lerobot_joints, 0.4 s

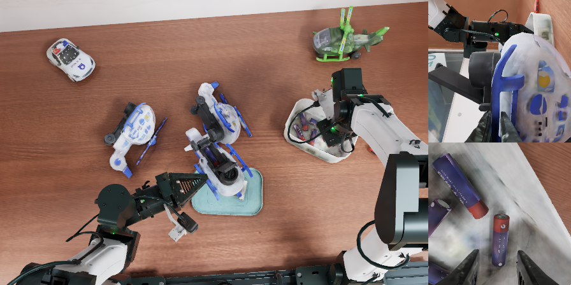R joints -4 106 64 -38 11 -24, 353 -302 44, 16 -21 -97, 32 -91 25, 28. L joints -14 78 5 67 55 93, 222 49 169, 35 -94 -5, -4 4 -100, 5. Camera 54 33 900, 32 -2 -95, -6 -100 0
{"right_j1.pos": -4.3, "right_j2.pos": 105.7, "right_j3.pos": 64.1, "right_j4.pos": -38.3, "right_j5.pos": 10.6, "right_j6.pos": -24.4, "right_grip.pos": 29, "left_j1.pos": -14.3, "left_j2.pos": 77.9, "left_j3.pos": 5.4, "left_j4.pos": 67.4, "left_j5.pos": 55.3, "left_j6.pos": 93.3, "left_grip.pos": 5}

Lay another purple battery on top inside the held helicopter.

{"right_j1.pos": -5.0, "right_j2.pos": 108.4, "right_j3.pos": 63.1, "right_j4.pos": -35.2, "right_j5.pos": 10.8, "right_j6.pos": -22.9, "right_grip.pos": 30, "left_j1.pos": -14.3, "left_j2.pos": 77.9, "left_j3.pos": 5.4, "left_j4.pos": 67.4, "left_j5.pos": 55.3, "left_j6.pos": 93.3, "left_grip.pos": 0}
